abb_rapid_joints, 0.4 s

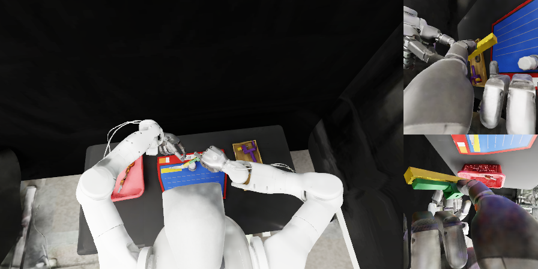R joints 89 -51 -17 112 -124 -19 -20, 430 -19 256, 40 42 -81, -72 -40 -57, 15, tips -46 -82 193, -43 -106 194, -26 -77 96, -8 -80 90, 10 -87 79. L joints 111 -26 -37 65 -21 46 -10, 443 61 240, -75 -43 -50, 58 -7 -81, 39, tips -50 72 195, -49 121 196, -25 79 99, -6 81 93, 14 87 83. Camera 62 -8 1295, 43 -3 -90, -9 -100 -1
T_ROB_R: MoveAbsJ [88.8,-51.1,-17.3,112.2,-123.7,-18.9,-19.8], vmax, fine, tool0;
T_ROB_R: g_MoveTo 15.2;
T_ROB_R: Set_thumb [-46.1,-82.5,193.3];
T_ROB_R: Set_index [-43.3,-105.8,193.9];
T_ROB_R: Set_middle [-26.5,-77.1,95.6];
T_ROB_R: Set_ring [-8.4,-80.3,90.4];
T_ROB_R: Set_little [9.8,-86.6,79.1];
T_ROB_L: MoveAbsJ [110.6,-26.3,-37.2,65.3,-20.7,46.2,-10.5], vmax, fine, tool0;
T_ROB_L: g_MoveTo 39.3;
T_ROB_L: Set_thumb [-49.6,72.0,194.9];
T_ROB_L: Set_index [-48.5,120.8,195.9];
T_ROB_L: Set_middle [-24.7,79.3,98.7];
T_ROB_L: Set_ring [-5.5,81.0,93.1];
T_ROB_L: Set_little [13.8,86.8,83.5];

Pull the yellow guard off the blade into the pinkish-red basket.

T_ROB_R: g_MoveTo 0.0;
T_ROB_R: Set_index [-43.2,-105.7,193.9];
T_ROB_L: MoveAbsJ [107.7,-25.5,-37.2,65.8,-21.4,46.0,-8.1], vmax, fine, tool0;
T_ROB_L: g_MoveTo 38.3;
